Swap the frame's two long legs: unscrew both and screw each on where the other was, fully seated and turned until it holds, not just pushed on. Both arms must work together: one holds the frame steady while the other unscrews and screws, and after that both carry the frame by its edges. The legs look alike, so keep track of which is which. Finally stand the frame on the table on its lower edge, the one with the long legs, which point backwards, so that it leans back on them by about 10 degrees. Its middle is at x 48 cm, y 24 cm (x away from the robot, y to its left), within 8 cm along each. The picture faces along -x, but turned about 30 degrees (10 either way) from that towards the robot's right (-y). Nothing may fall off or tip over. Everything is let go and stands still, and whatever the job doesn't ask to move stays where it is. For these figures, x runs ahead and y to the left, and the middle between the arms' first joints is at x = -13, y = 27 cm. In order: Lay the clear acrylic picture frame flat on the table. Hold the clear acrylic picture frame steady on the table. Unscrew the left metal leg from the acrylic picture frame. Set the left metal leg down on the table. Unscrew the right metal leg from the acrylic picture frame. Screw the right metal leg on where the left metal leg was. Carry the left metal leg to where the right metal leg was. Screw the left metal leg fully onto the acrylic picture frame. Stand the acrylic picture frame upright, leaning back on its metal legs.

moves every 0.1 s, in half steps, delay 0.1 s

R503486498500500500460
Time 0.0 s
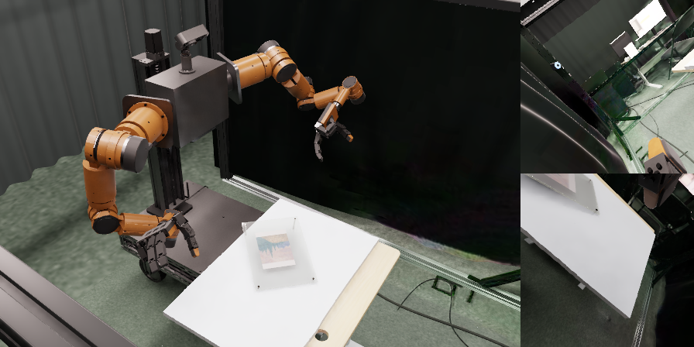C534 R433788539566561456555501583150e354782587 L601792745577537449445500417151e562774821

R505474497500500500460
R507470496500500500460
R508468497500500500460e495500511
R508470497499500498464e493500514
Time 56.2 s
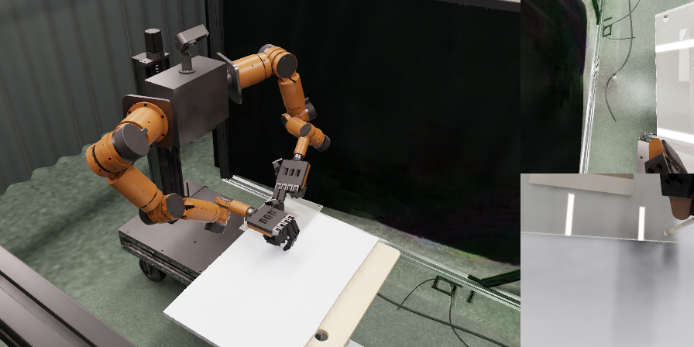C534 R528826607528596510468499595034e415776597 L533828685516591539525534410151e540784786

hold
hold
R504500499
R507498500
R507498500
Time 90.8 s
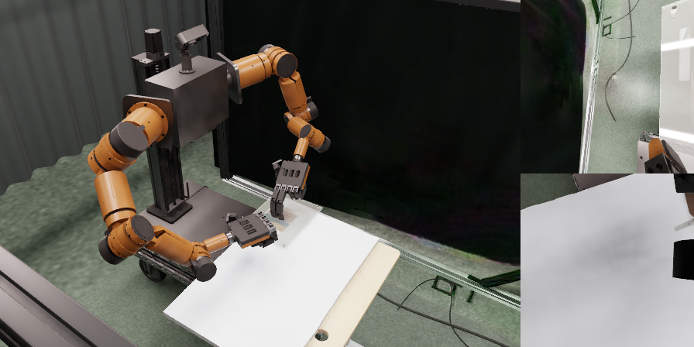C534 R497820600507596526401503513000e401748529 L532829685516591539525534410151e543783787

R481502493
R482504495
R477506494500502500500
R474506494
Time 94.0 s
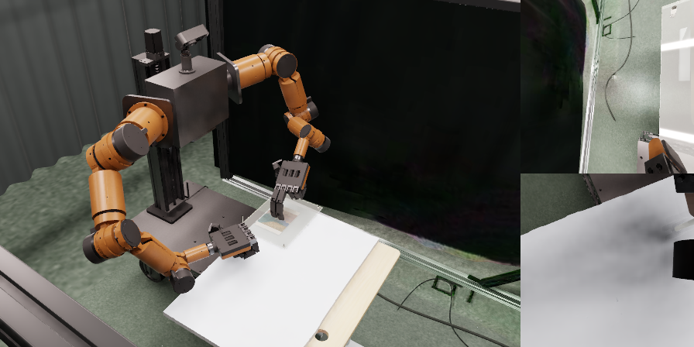C534 R481829595507597525401503516000e391750528 L532829685516591539525534410151e543783787

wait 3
R500502500
R500504500
R500504500
R500504500
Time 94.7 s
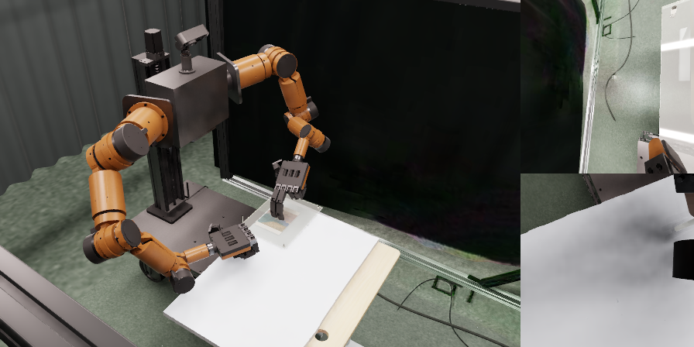C534 R481830595507597525401503516000e391750528 L532829685516591539525534410151e543783787

R500504500
R500504500
hold
R500504500
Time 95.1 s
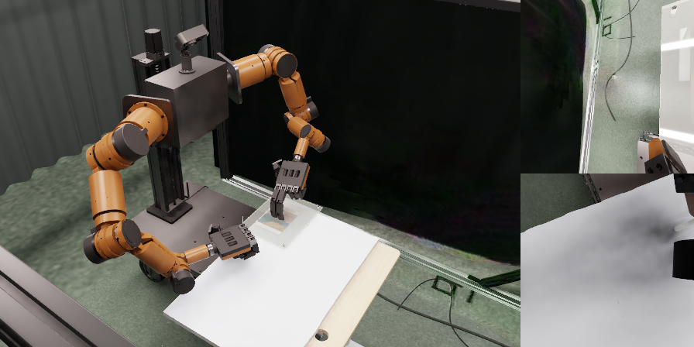C534 R481830595507597525401503516000e392751528 L532829685516591539525534410151e543783787

R500504500
hold
R500504500
R500504500
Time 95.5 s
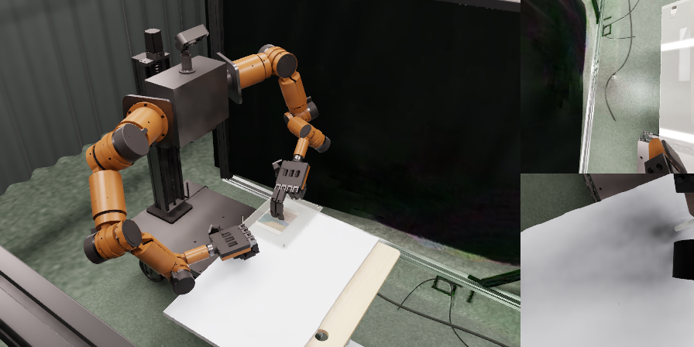C534 R481831595507597525401503516000e392751529 L532829685516591539525534410151e543783787

R500500500
hold
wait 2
R500500500500500500533
R500500500500500500533
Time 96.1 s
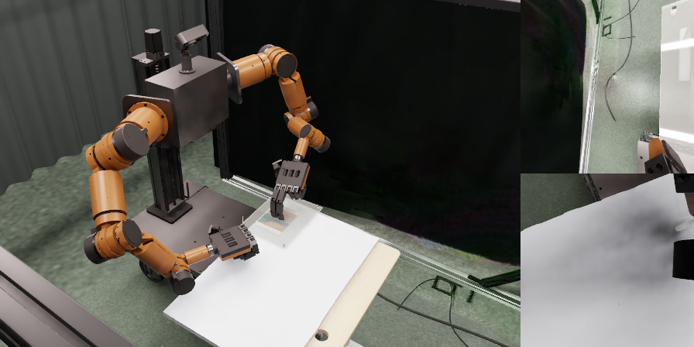C534 R481831595507597525401502516010e392751529 L532829685516591539525534410151e543783787

R500500500500500500513
hold
hold
hold
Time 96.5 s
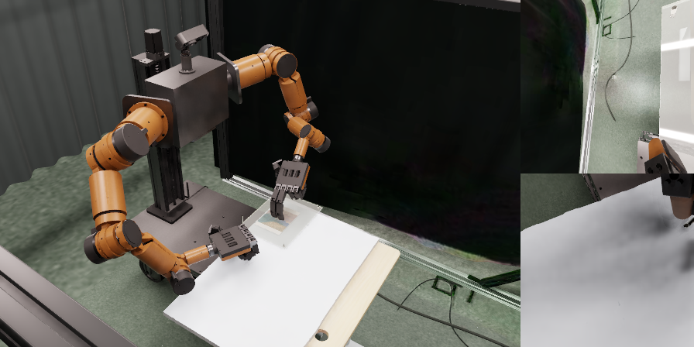C534 R481831595507597525401502516034e392751529 L532829685516591539525534410151e543783787

hold
hold
hold
hold
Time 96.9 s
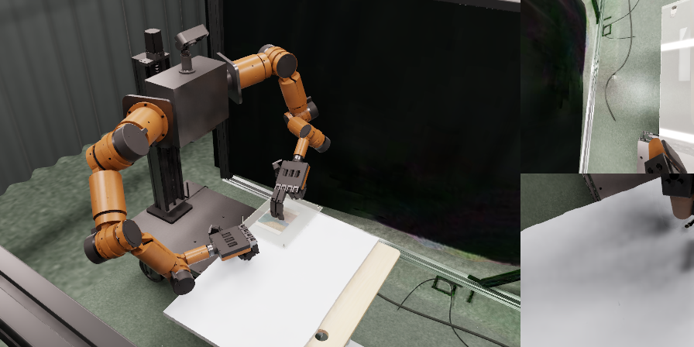C534 R481831595507597525401502516034e391751528 L532829685516591539525534410151e543783787

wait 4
R500486500
R500470500
R501442509502518499500
R501418516502534499500
R496438527504534502500
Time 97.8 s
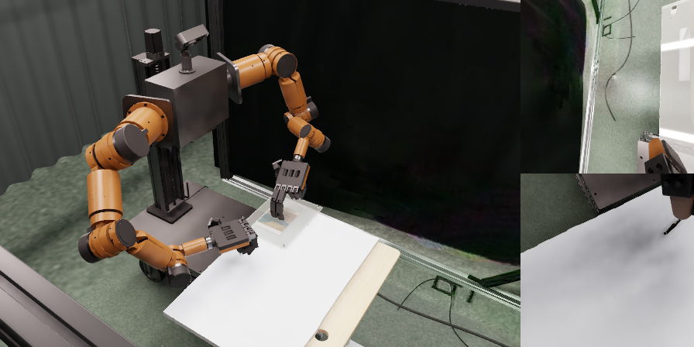C534 R482821596510597523404504526034e387750527 L532829685516591539525534410151e543783787

R495466532507532503500
R496480534506526501500
R497488531504520502500
R500490529503520501500
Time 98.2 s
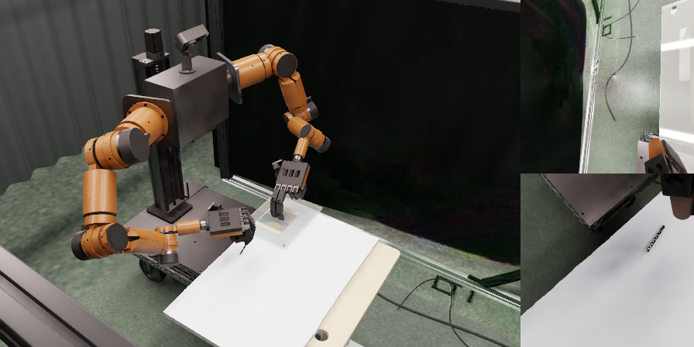C534 R481814602515596522413502549034e379758533 L532829685516591539525534410151e543783787

R498492523504514499500
R497494524504512499500
R501494526500516500500
R501494531503516501500
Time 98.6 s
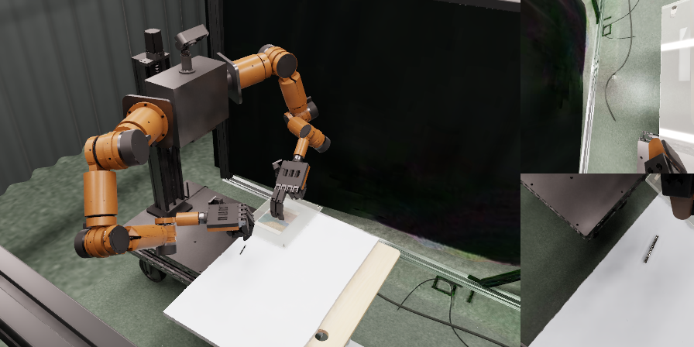C534 R482812607518596520420503559034e378766541 L532829685516591539525534410151e543783787

R501492531503516501500
R500494529503514501500
R500494532504514499500
R499496530503516501500
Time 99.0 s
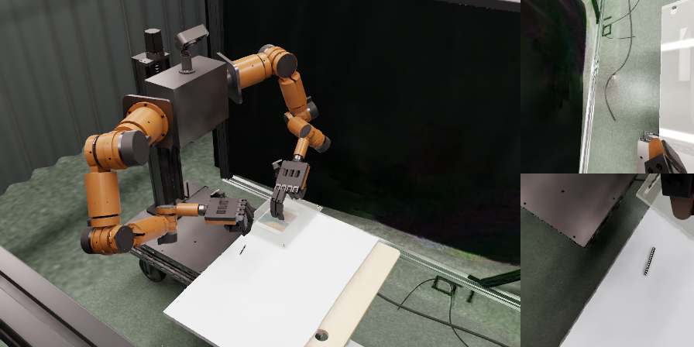C534 R482811612520596520426502568034e378774550 L532829685516591539525534410151e543783787

R500496532503516501500
R500498522501510502500
R500498522501510502500e515514536
R502496525502514499500e518520551
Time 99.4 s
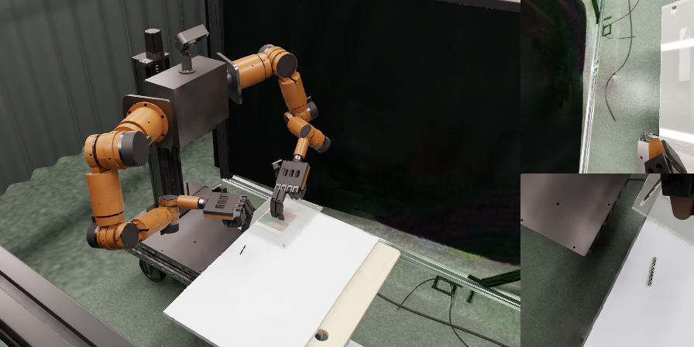C534 R482810617522596518435501576034e379780564 L532829685516591539525534410151e543783787

R502496532502514499500
R500498529502516499500
R499498520502510499500
R500498522501510502500
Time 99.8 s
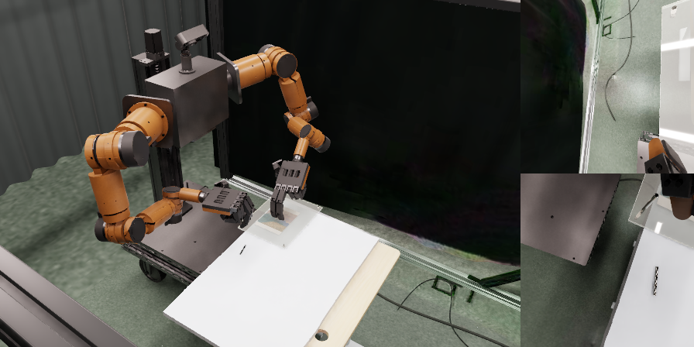C534 R482809622525596516443501582034e382783575 L532829685516591539525534410151e543783787

R501498526501516502500
R501498531502518499500
R501498523502514499500
R501502523501506502500
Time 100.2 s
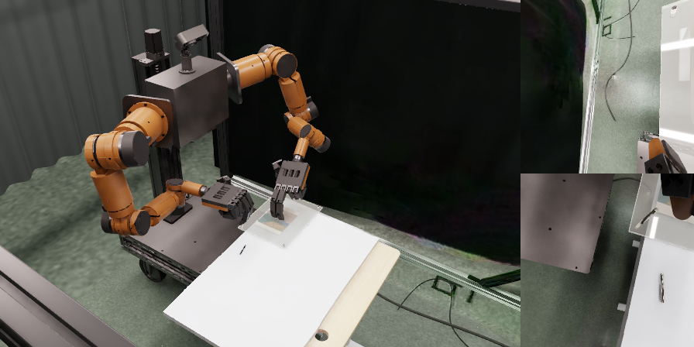C534 R482809628526596514453500588034e385785587 L532829685516591539525534410151e543783787

R501508526e523498523
R501508526500502500500e526498521
R504506527
R502508528500502500500
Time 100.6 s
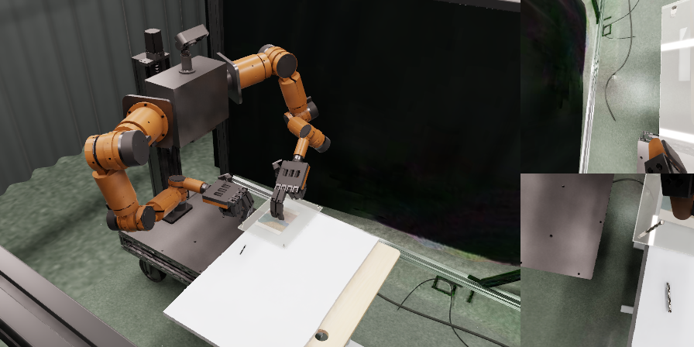C534 R482811632526596513455500589034e388785592 L532829685516591539525534410151e543783787

R501506519
R500514507
R500524500e514498495
R500520500e518498495
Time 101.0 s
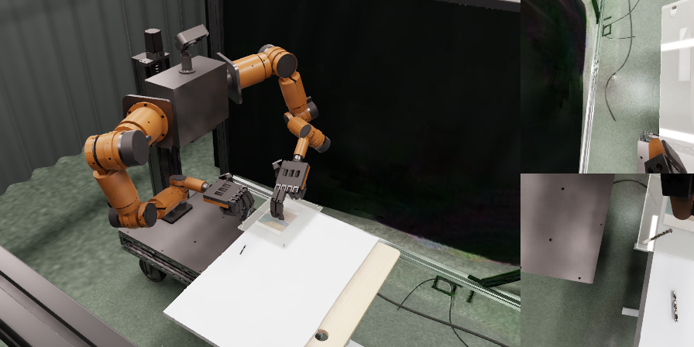C534 R482813635526596514456499590034e389784596 L532829685516591539525534410151e543783787

R501514502
R500518500
R500518500
R498516501
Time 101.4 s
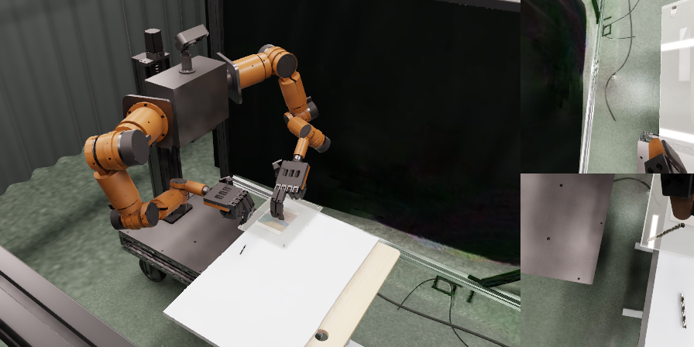C534 R483817635526596513456500590034e391784596 L532829685516591539525534410151e543783787

R498514501
R500512500e517498496
R500512500e518498495
R500510500
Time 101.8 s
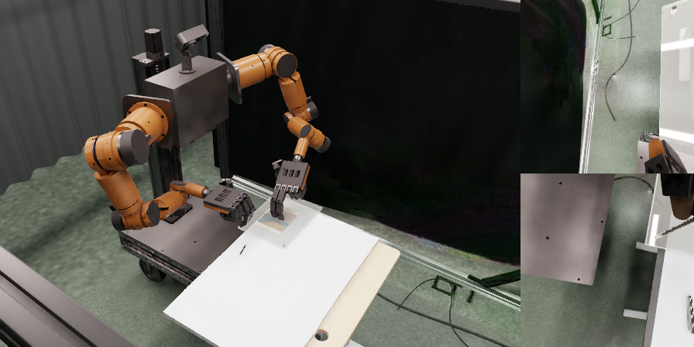C534 R482820636526596513456499590034e392784596 L532829685516591539525534410151e543783787

R500510500
R500510500
R500508500
R500508500
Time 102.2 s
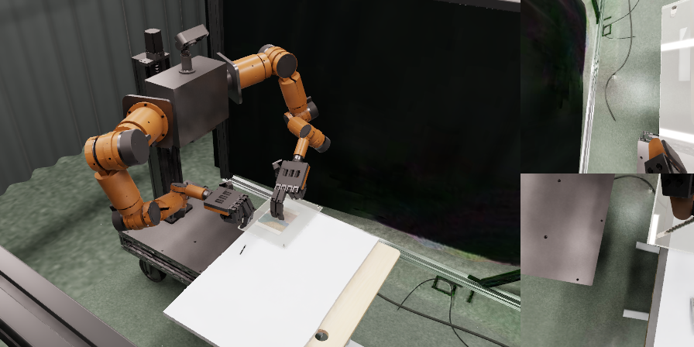C534 R483822635526596513456500590034e393784596 L532829685516591539525534410151e543783787

R500506500e513498498
R498506501e517498496
R501504502
R500504500
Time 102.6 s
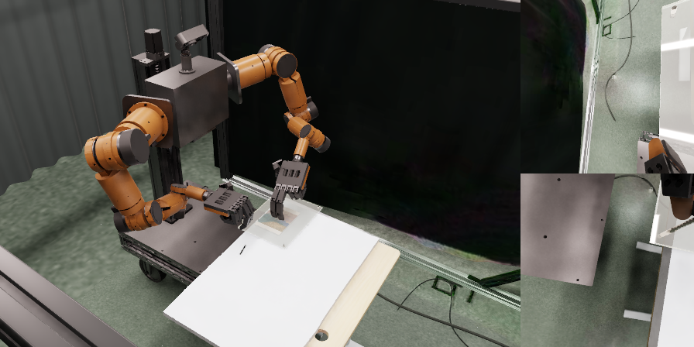C534 R482824636526596513456500590034e394783596 L532829685516591539525534410151e543783787

R500504500
R500506500
R500506500
R500504500
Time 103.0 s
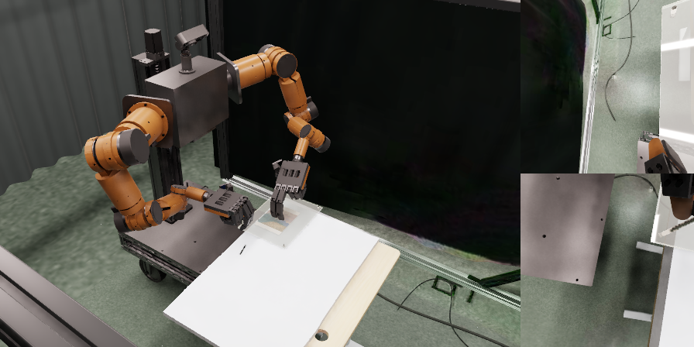C534 R483825635526596513456500590034e394783596 L532829685516591539525534410151e543783787

R500504500
R500506500e513498498
R498506501e516496499
R501502502
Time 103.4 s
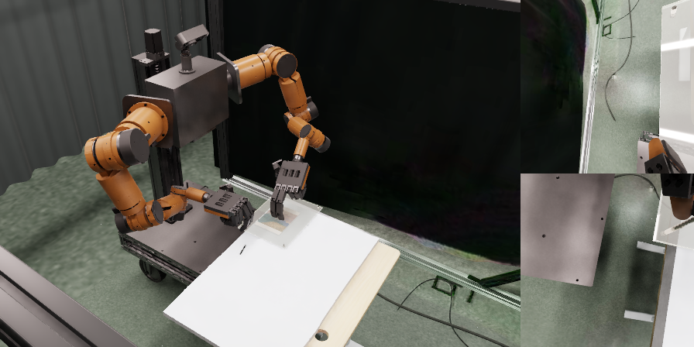C534 R482826635526596513456500590034e396783596 L532829685516591539525534410151e543783787

R500504500
hold
hold
hold
